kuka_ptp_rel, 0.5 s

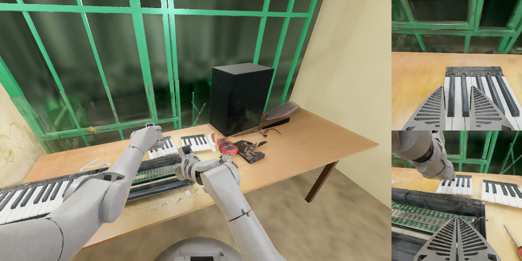R joints -69 9 -29 -110 -11 -62 6, 435 110 76, 70 39 -60, 49 -87 0, 0. L joints 34 4 10 -57 -33 39 38, 643 284 35, 68 28 -68, 38 -93 0, 59. Base. Camera -115 24 638, 84 0 -55, -1 -100 0

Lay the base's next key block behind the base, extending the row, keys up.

L: PTP_REL {A1 2.96, A2 1.18, A3 -3.22, A4 -14.60, A5 -3.36, A6 11.32, A7 5.63}
L: GRIP(64.8)
